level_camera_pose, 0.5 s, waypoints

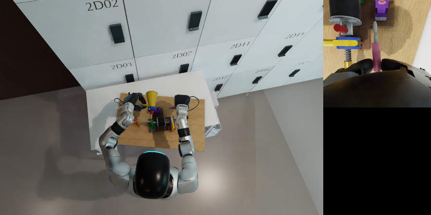R 105 1068 419, -21 98 -5, -14 2 99, 11, tips -26 77 133, -25 94 125, -55 42 57. L -79 996 399, 77 63 -5, -2 10 99, 12, tips 24 72 126, 29 93 125, 56 43 50. Camera 1181, 1 93 36, 100 -1 0
R526767355479598495486502599011t500500500i500500500m500500500 L480749350577563495498510599012t500500500i500500500m500500500

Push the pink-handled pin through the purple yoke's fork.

R522769355483599500488498599000 L490748351585552495497515599000
